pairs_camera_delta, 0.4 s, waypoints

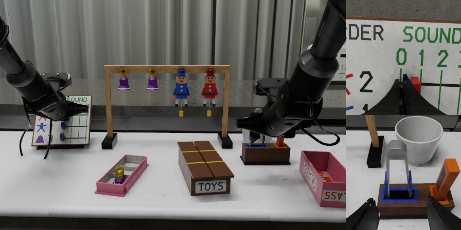R 214 39 757, -1 29 96, 100 -1 1, 50. L -313 -1 925, -8 20 98, 100 -3 9, 0. Camera 323, 0 -97 -25

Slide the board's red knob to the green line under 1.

R: rotation rx=-0.1 ry=-0.1 rz=-0.1 grip=+1 | L: position x=+6 y=-5 z=-1 rotation rx=+0.3 ry=+0.7 rz=+0.3 grip=+1
